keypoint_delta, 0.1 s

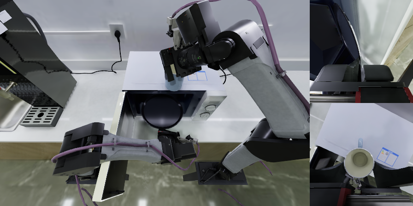R 79 320 358, -30 69 66, 90 -2 43, 79. L 33 588 232, 9 58 81, -6 81 -58, 4. Camera 668, 0 83 56, 100 0 0

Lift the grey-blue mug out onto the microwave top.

R504485509529487524455490491 L493506503496501498497509494
